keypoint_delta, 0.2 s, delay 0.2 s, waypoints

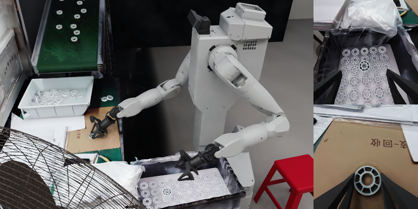R -405 1261 1501, -74 64 -21, -27 0 96, 46. L 110 1169 1094, -79 60 -9, -11 0 99, 85. Camera 1279, 0 56 83, 100 0 0

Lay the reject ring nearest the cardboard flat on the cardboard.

R500498500506500479495501518 L500500499501501506499500497
